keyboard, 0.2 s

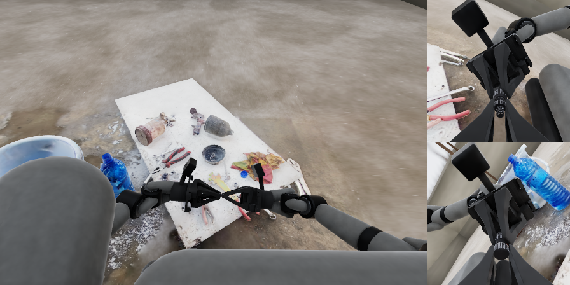R 46 567 337, -99 -14 2, -10 80 59, 13. L 15 564 337, 99 12 -2, 2 -38 -93, 10. Base. Camera 767, 1 71 71, 100 -1 0

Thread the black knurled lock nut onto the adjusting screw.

R> x13 L> a3 r1 x10
